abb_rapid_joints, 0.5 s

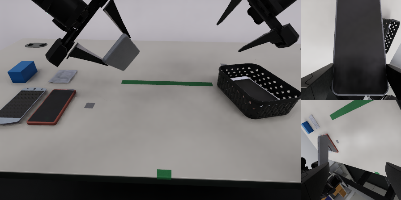R joints 4 114 80 -62 -47 27, 333 -169 176, -10 73 -68, -44 -64 -63, 79. L joints -25 86 49 -22 37 -57, 265 90 165, 9 -70 -71, 36 -64 68, 70. Camera -100 10 302, 81 1 -59, 2 -100 1
T_ROB_R: MoveAbsJ [3.5,113.8,80.1,-61.6,-47.2,26.8], vmax, fine, tool0;
T_ROB_R: g_MoveTo 79.0;
T_ROB_L: MoveAbsJ [-25.3,85.8,49.3,-21.9,37.4,-57.0], vmax, fine, tool0;
T_ROB_L: g_MoveTo 69.9;

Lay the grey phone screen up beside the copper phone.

T_ROB_R: MoveAbsJ [4.8,118.8,91.5,-73.0,-28.6,13.0], vmax, fine, tool0;
T_ROB_R: g_MoveTo 79.8;
T_ROB_L: MoveAbsJ [-31.0,80.8,41.4,-20.5,16.1,-48.2], vmax, fine, tool0;
T_ROB_L: g_MoveTo 58.4;
